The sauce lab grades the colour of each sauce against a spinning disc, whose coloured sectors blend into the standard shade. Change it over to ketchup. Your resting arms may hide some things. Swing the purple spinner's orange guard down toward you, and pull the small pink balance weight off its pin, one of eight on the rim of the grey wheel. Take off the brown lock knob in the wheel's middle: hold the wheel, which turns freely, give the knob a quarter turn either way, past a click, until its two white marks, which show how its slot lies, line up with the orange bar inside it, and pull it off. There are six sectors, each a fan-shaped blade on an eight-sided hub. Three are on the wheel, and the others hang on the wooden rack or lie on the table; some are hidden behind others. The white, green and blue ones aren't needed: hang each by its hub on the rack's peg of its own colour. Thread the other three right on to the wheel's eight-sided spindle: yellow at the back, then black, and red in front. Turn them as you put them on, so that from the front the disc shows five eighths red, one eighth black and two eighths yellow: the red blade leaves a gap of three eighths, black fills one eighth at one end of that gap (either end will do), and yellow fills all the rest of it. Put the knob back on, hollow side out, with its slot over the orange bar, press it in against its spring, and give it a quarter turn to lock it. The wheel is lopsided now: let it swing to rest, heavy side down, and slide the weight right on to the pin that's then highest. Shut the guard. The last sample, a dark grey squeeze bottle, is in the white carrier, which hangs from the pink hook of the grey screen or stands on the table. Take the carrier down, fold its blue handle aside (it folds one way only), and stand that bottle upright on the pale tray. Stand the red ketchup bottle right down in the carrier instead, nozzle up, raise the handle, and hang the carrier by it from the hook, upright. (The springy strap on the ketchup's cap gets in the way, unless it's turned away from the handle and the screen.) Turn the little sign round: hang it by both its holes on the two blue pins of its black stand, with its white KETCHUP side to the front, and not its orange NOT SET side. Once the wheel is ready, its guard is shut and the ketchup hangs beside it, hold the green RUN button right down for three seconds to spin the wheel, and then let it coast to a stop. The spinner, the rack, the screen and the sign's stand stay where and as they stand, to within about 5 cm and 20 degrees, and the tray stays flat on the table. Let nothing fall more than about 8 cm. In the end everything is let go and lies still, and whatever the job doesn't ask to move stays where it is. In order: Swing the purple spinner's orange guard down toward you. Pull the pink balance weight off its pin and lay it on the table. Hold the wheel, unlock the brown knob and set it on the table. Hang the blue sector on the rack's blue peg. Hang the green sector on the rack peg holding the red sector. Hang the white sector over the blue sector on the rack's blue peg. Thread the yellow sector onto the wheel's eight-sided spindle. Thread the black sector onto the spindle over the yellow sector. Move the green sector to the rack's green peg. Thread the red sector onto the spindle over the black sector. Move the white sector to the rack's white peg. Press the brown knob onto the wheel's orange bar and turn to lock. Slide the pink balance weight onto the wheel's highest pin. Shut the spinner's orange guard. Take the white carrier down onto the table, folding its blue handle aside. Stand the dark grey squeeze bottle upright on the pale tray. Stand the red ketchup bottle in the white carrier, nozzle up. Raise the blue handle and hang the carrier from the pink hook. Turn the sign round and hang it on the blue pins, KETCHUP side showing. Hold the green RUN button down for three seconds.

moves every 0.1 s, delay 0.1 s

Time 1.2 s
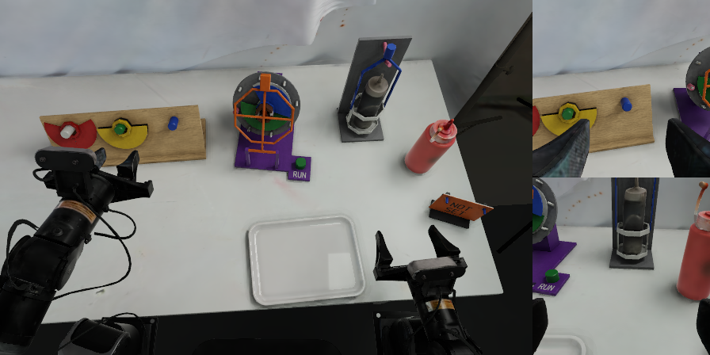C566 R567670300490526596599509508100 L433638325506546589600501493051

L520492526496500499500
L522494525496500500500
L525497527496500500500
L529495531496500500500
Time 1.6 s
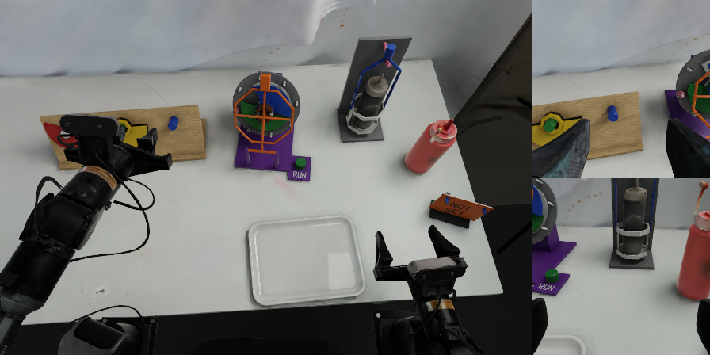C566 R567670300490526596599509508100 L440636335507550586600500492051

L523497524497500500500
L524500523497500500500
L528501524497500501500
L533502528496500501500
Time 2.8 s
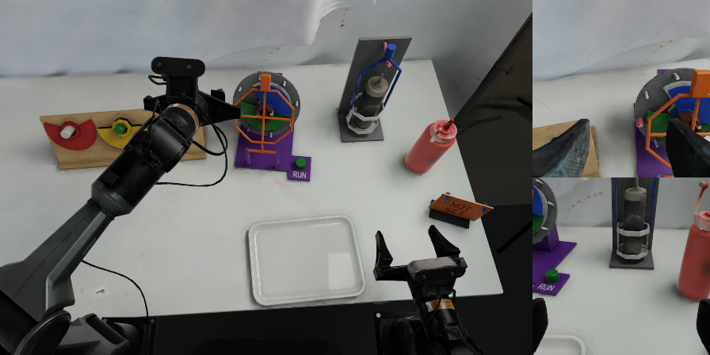C566 R567670300490526596599509508100 L470641358507558581600501490051

L528510514
L527512513
L530513512499498501500
L534515513
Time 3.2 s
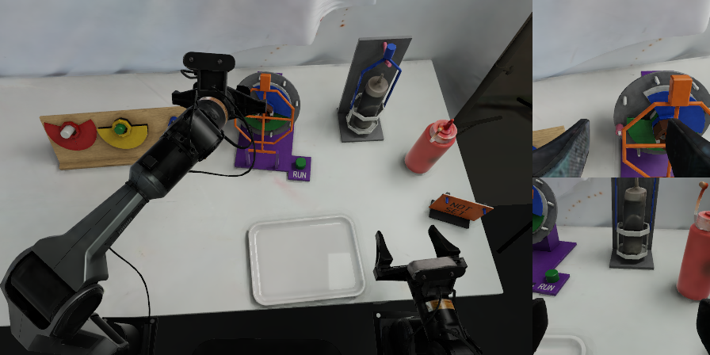C566 R567670300490526596599509508100 L478645362507559580600502491051

L528513510
L522512510
L517510510
L514510510
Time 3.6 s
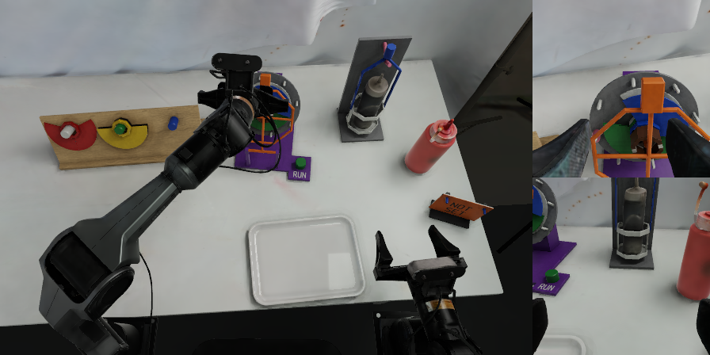C566 R567670300490526596599509508100 L487650366506560580600503491051

L512509508
L510507507
L509505506
L508503505
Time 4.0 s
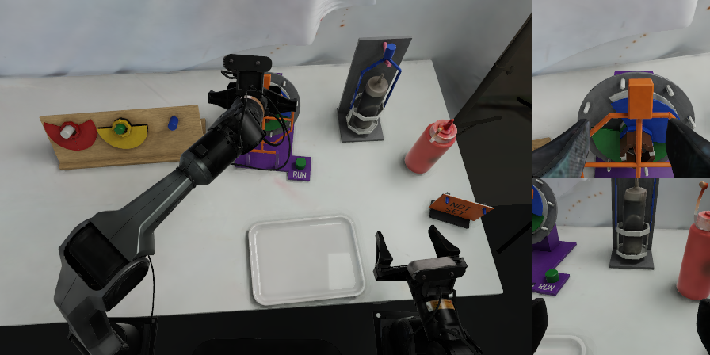C566 R567670300490526596599509508100 L490653368505560580600503491051

L508503504
L508503504
L508503504500499501500
L505502503
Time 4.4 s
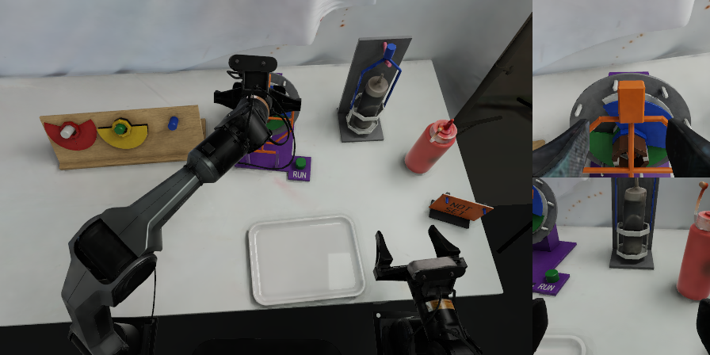C566 R567670300490526596599509508100 L492655370505560580600503491051

L503500501
hold
hold
hold
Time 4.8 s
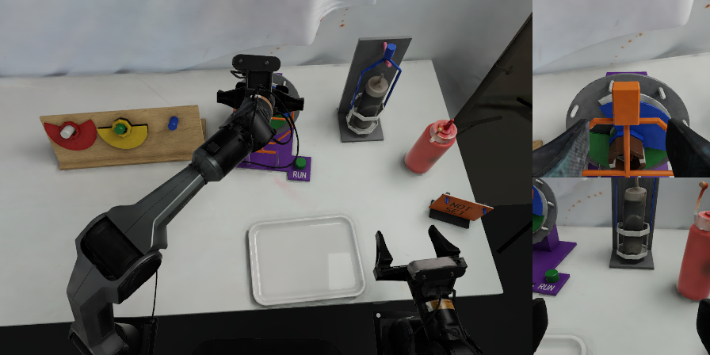C566 R567670300490526596599509508100 L493655370505560580600503492051

L501503512501501499500
L501508524502502497500
L503511526502503498500
L501512524
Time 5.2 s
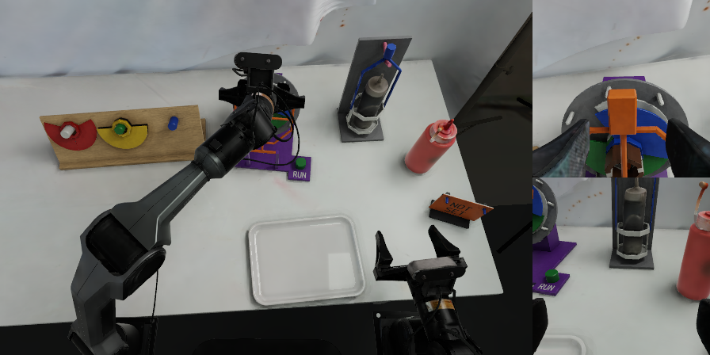C566 R567670300490526596599509508100 L493658375506559580600503490051

L502509517
L502505512
L502502508
L501500506
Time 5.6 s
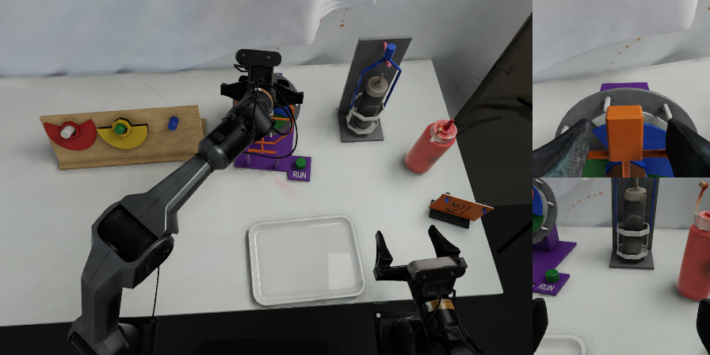C566 R567670300490526596599509508100 L494661379507559580599503490051

L501499504501500498464
L500499504500500498464
L500499503500500498477
L501499503501500498493
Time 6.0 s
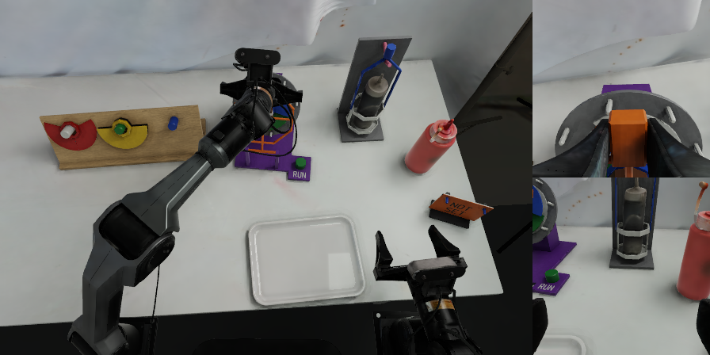C566 R567670300490526596599509508100 L493661379506559580599503490022

L502499502501500498492
L502499502501501498492
L502494491503501498490
L501489481506501498490
L498484471509501498490
L496481463510500499490
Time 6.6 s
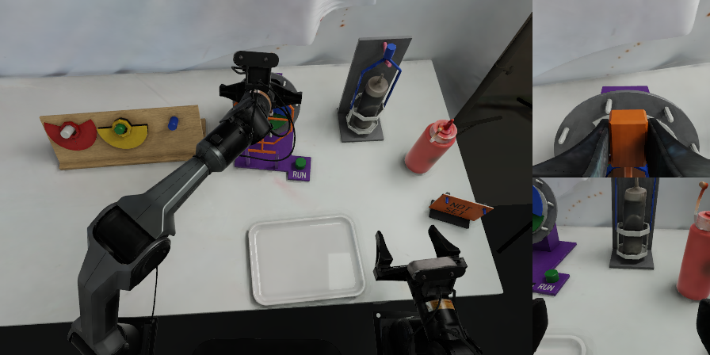C566 R567670300490526596599509508100 L493659377508555583599501490022

L495483456506500499490
L494486452502499500490
L493488450499499500490
L495491460
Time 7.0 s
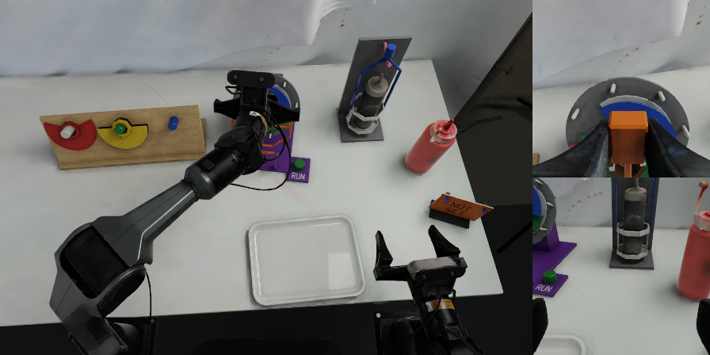C566 R567670300490526596599509508100 L491655364508550586599502490022

L495496459496499500490
L495500455493499501490
L494503448491499501490
L495503457492500501490
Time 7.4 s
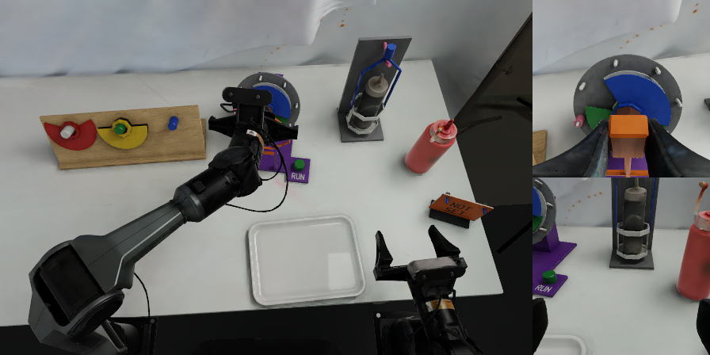C566 R567670300490526596599509508100 L490655353507554584599502490022

L495508457491500501490
L494513455490500502490
L494518450489499502490
L495516458491499501490
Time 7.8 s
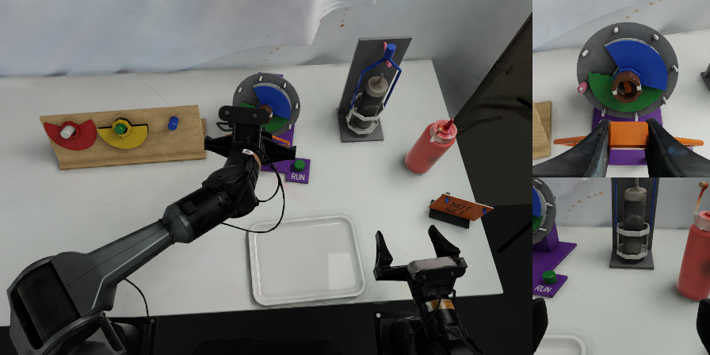C566 R567670300490526596599509508100 L488657342507561579599502490022

L495521459490500502490
L495527458489500502490
L495534454487499502490
L496530462489499502490
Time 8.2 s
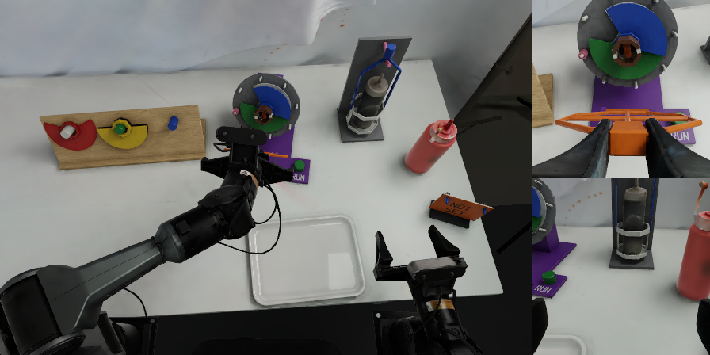C566 R567670300490526596599509508100 L487663331506567574599502489022

L497535464488499502490
L497542464487499502490
L497549461486500503490
L497545466487499502490
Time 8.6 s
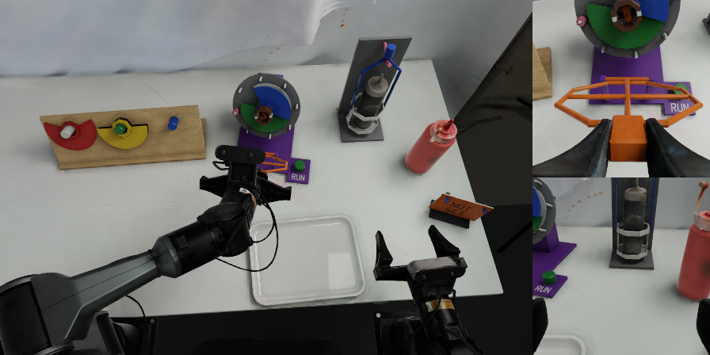C566 R567670300490526596599509508100 L486669323506572569599503489022

L498550470486499503490
L498556472485500503490
L499562472484500503490
L499556477486499502490
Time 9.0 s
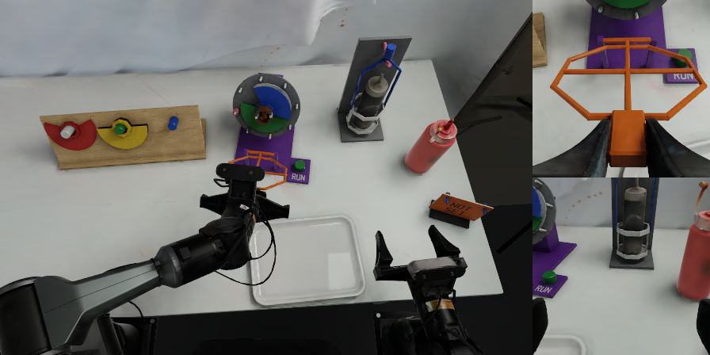C566 R567670300490526596599509508100 L485678317504578563599503489022

L500556484487499502490
L500556490488500502490
L500556493488500502490
L500546497491500501490
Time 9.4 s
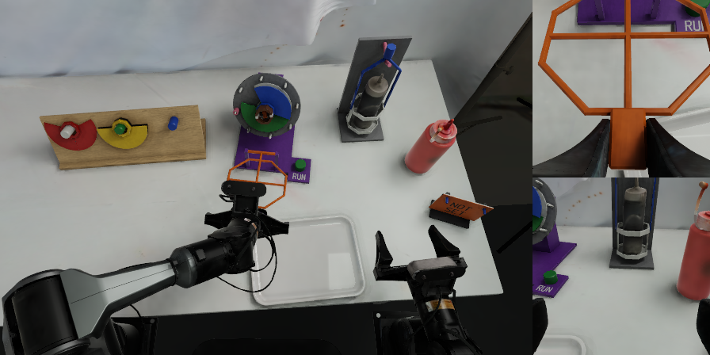C566 R567670300490526596599509508100 L485694312503586552599503490022

L499538500492500501490
L499532502493500501490
L499529503494500501490
L499525503495500501490
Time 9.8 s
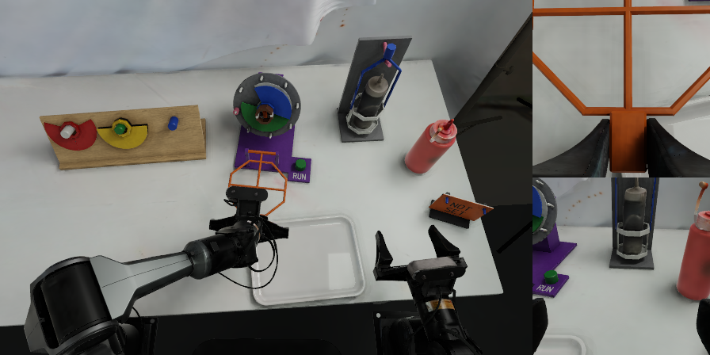C566 R567670300490526596599509508100 L486703312502589545599503490022

L499521503496500501490
L499517502496500501490
L499515503497500501490
L499514503497500501490
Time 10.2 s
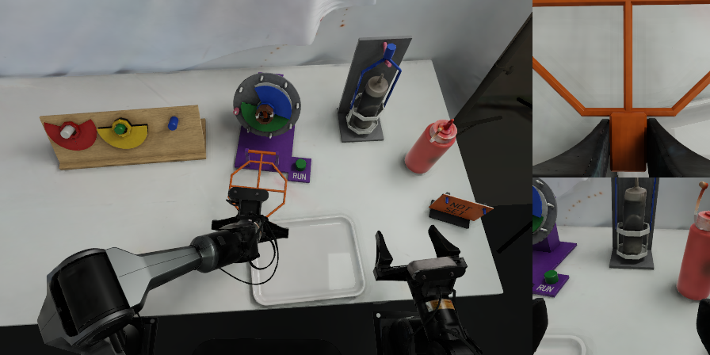C566 R567670300490526596599509508100 L486708313501591542599503490022

L499513504497500501490
L499513504497500501490
L499510503
L498507502
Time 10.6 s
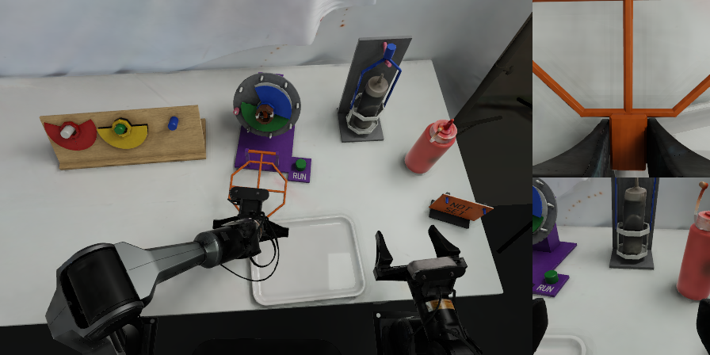C566 R567670300490526596599509508100 L486711313501592540599503490022

L498504502
L498503502499500501537
L498503501499500501537
L497502500499500501527
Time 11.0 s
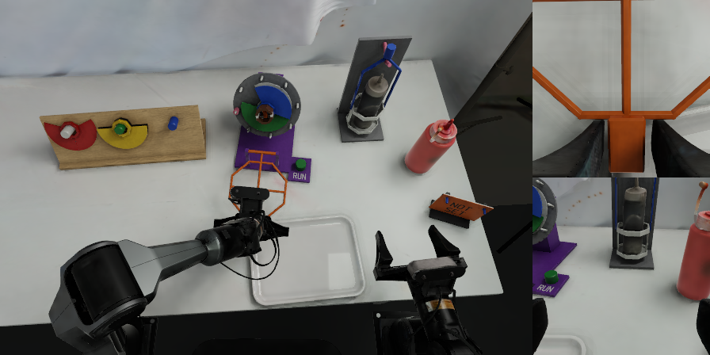C566 R567670300490526596599509508100 L486712314502592540599503489050

L496501499500500502508
L496501499
L496501499
L497501499
L497501499
L498501499
L498501499
L498501500
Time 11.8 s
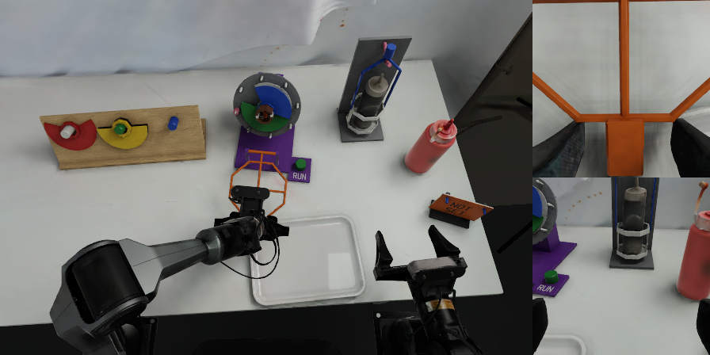C566 R567670300490526596599509508100 L486712314502592540599503489058

L498500500
hold
hold
hold
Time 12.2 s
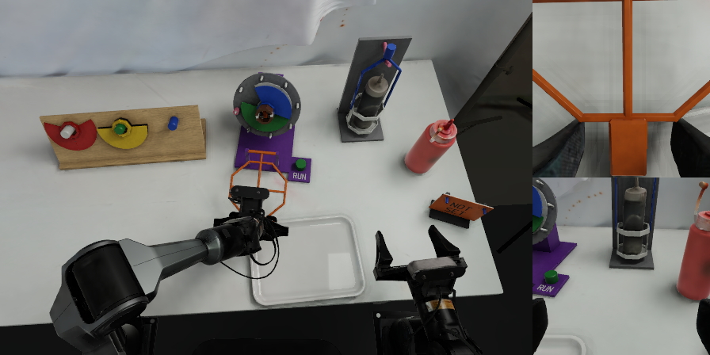C566 R567670300490526596599509508100 L486712314501592540599503489058

hold
L500489494
L499477489
L506473487497497494471
L514474486494495488471
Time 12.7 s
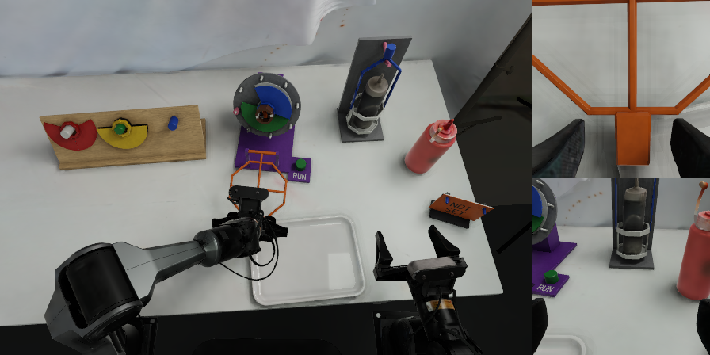C566 R567670300490526596599509508100 L485707311501592538600502491039

L522483491492492483482
L528489497492490479500
L531491504493489477500
L534489509494488476500
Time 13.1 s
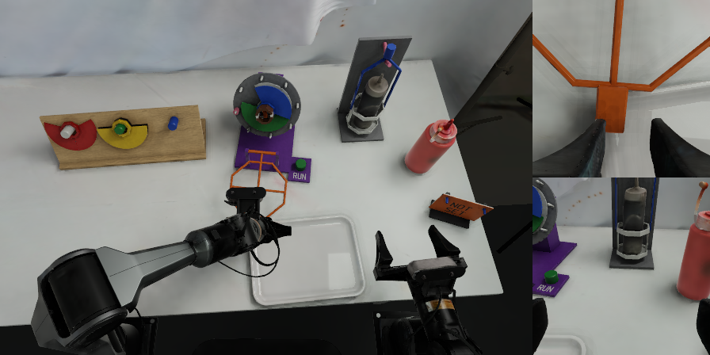C566 R567670300490526596599509508100 L492706308514594530599484502030

L533486515495487476500
L532485518496486476500
L529484522498486476500
L527483524499485477500
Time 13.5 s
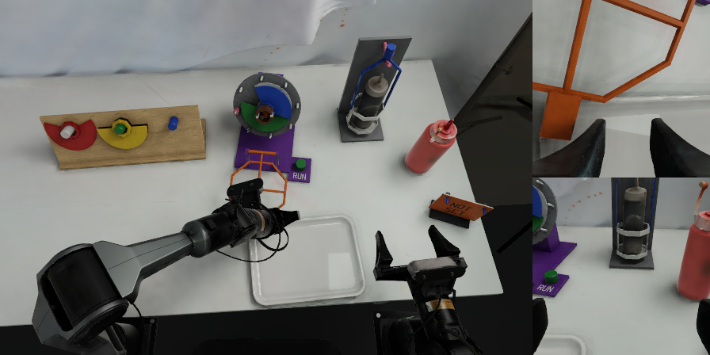C566 R567670300490526596599509508100 L499705311529591529592465516030

L524480529500484478500
L522478532501483478500
L517477535502483479500
L514476538503482479500
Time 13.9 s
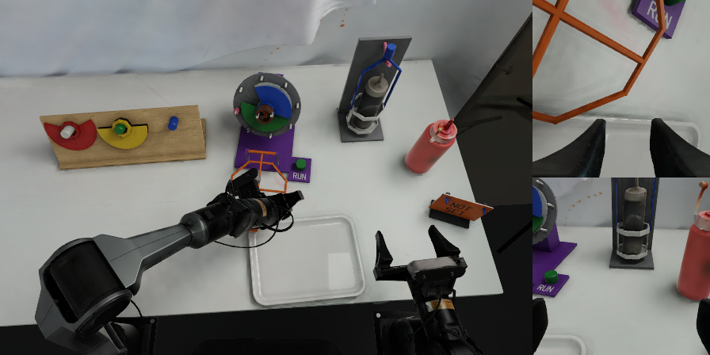C566 R567670300490526596599509508100 L506702318543584534579447532030

L509476541503481480500
L505475543504480481500
L500475544504479482500
L495476545505478483500
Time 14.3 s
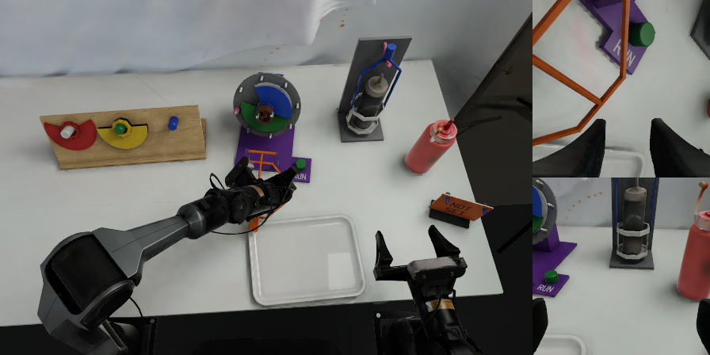C566 R567670300490526596599509508100 L509697328550575544559434545030

L490477546505478484500
L486478546506478485500
L481479546506477485500
L478479545506477485500
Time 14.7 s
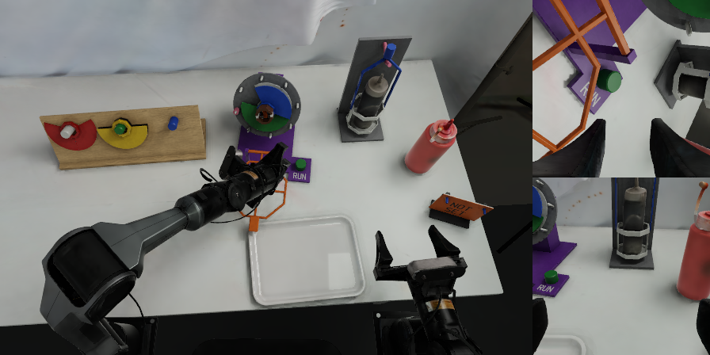C566 R567670300490526596599509508100 L507693340547567558537426555030

L474480543506477487500
L471481542506477488500
L467483540505476490500
L464484538505475490500
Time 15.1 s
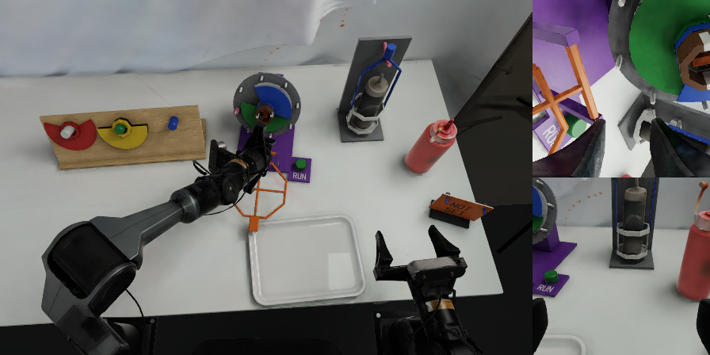C566 R567670300490526596599509508100 L500690352539559571514420559030

L474487528504482494500
L473489524503483495500
L474490522503484496500
L472491522503483495500
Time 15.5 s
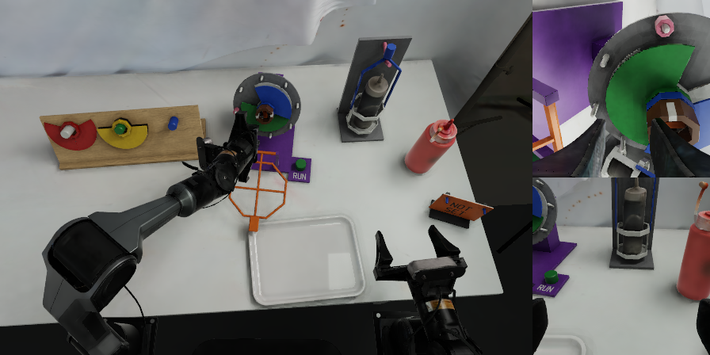C566 R567670300490526596599509508100 L492688359528556578499419559030

L479491517503488497500
L483494516503490498500
L487495516503492498500
L487496517502492498500
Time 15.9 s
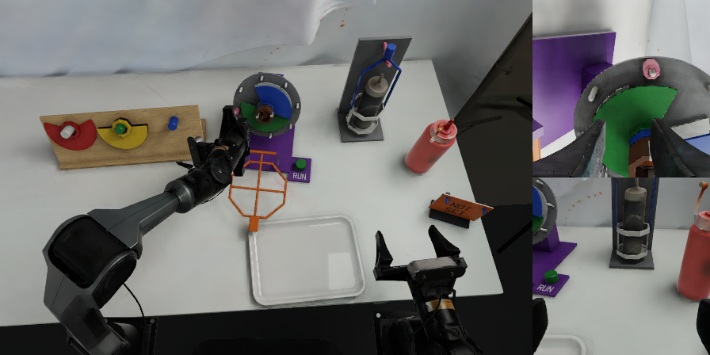C566 R567670300490526596599509508100 L488688363521555581490419558030

L487496516502492498500
L489495514502493499500
L489495513502493499500
L490495512503494499500
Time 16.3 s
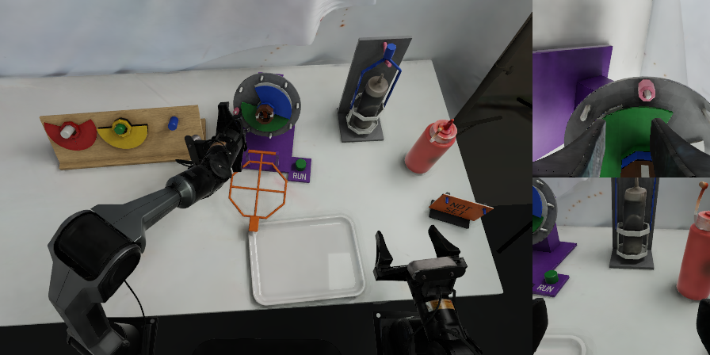C566 R567670300490526596599509508100 L485689366517555582485419557030

L490495512503494499500
L491495511503495499500
L493493510503496500500
L495493508502497500500
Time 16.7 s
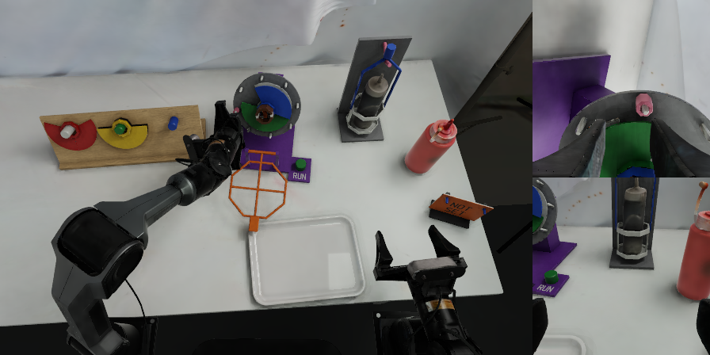C566 R567670300490526596599509508100 L484690368515555582483419557030

L496492507502497500500
L496493506502498500500
L496494505502498500500
L496494505502498500500
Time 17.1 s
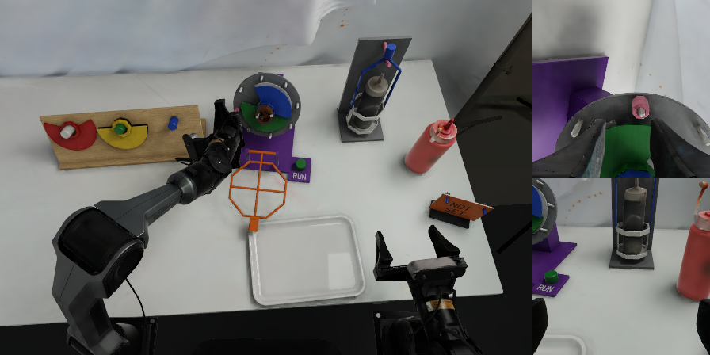C566 R567670300490526596599509508100 L483689368514555582483419557030

L497494504
L498496503
L499498501
hold
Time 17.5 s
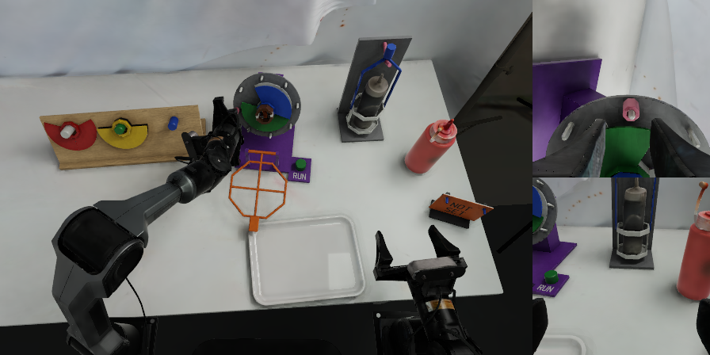C566 R567670300490526596599509508100 L483688369513553583482418555030

hold
hold
hold
L501506512502500502500
L502512525504499503500
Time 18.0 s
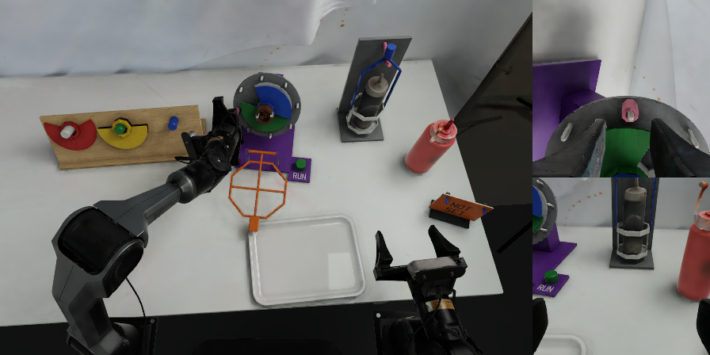C566 R567670300490526596599509508100 L483688370513553584482418555030

L501512524503499503500
L500509517502500503500
L500503509
L501501505
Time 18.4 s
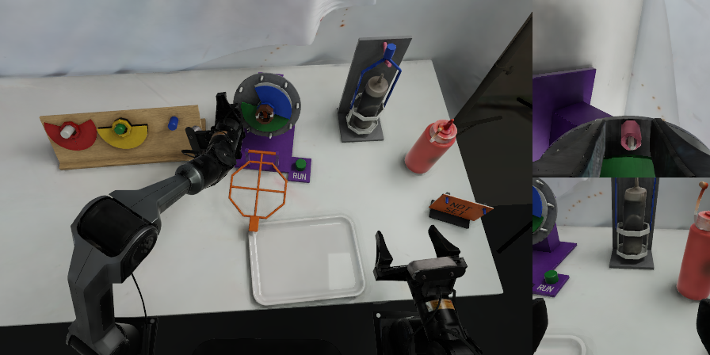C566 R567670300490526596599509508100 L483692377510552585483417553030

L501500503
hold
hold
hold
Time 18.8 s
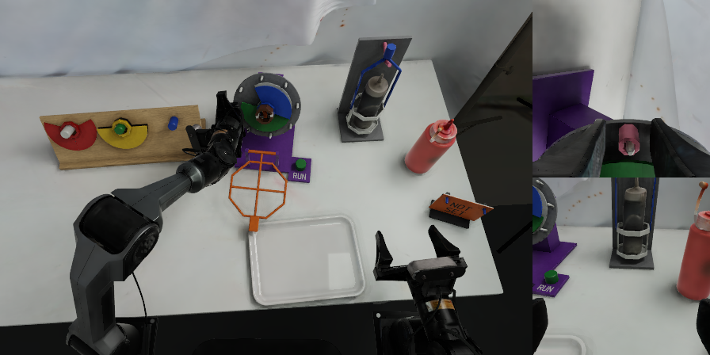C566 R567670300490526596599509508100 L483692377510552585484416553030

hold
hold
L501500500501500501478
L501500500501500500478
L500500500501500500489
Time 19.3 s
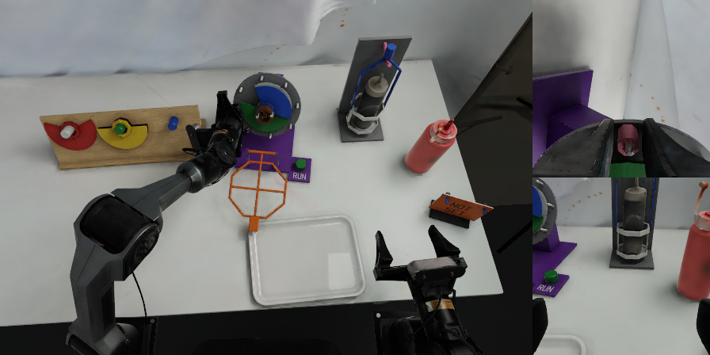C566 R567670300490526596599509508100 L483692378510551585485416552013

L501500499500500500495
L501501499499500500495
L500501499499500500495
L501498492
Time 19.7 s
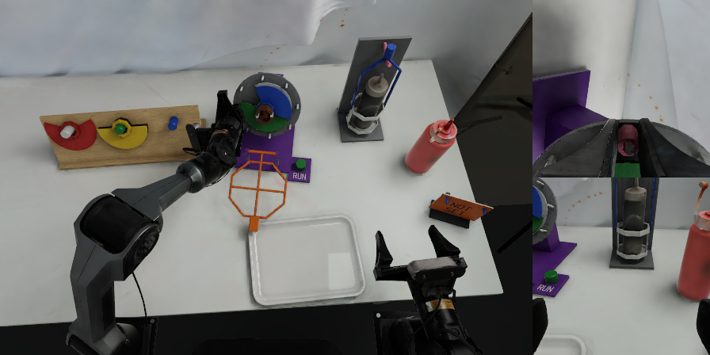C566 R567670300490526596599509508100 L482692378510551586486415552013

L501494485
L499491481
L499487479
L500482474501502499490
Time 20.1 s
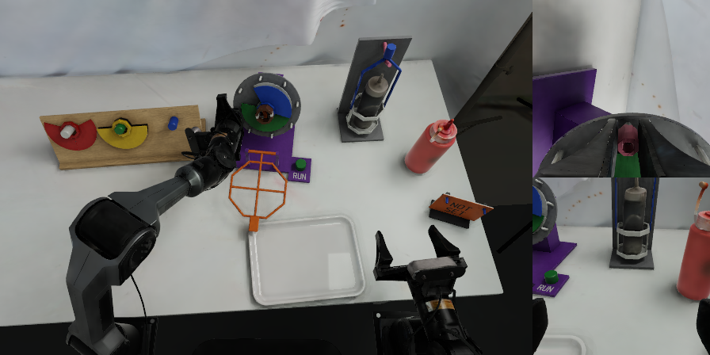C566 R567670300490526596599509508100 L482691373510552585485416553013

L501478468501503498490
L512475473500509496490
L523472481500516495490
L531473484498521495490
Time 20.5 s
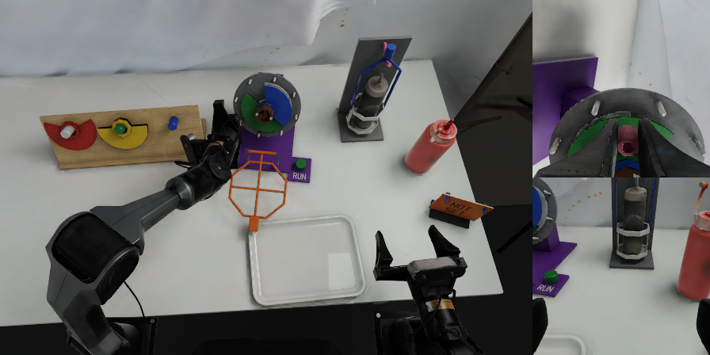C566 R567670300490526596599509508100 L485684366518551584487416553013

L533477483496524496490
L527480480494524498490
L523480478493524500490
L512485476492522504490
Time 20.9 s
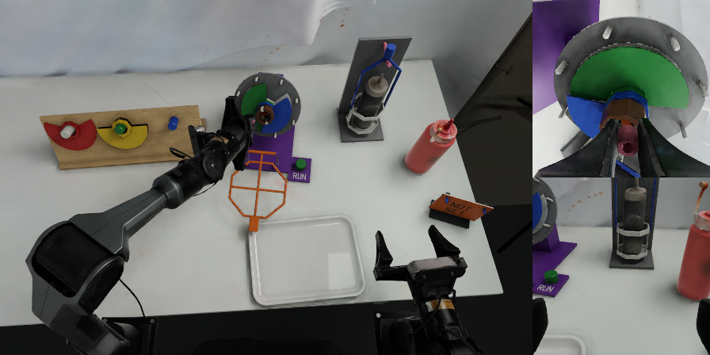C566 R567670300490526596599509508100 L494678359540555573499420560013

L503490475491519507490
L494498475490517510490
L489503476488515512490
L484511480487514515490
